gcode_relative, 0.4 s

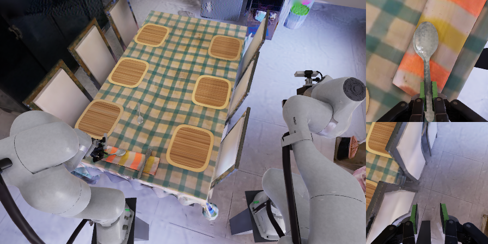R 347 -440 389, 48 0 -88, -1 -100 0, 39. L 310 467 39, 5 -33 -94, -99 -15 1, 11. Camera -157 43 1134, 51 -2 -86, -5 -100 -1

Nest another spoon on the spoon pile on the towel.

T1 G91 G1 X0.0 Y0.0 Z0.0 A0.0 B0.0 C0.0 S39.6
T2 G91 G1 X0.4 Y-0.4 Z0.1 A0.0 B0.0 C0.0 S0.0
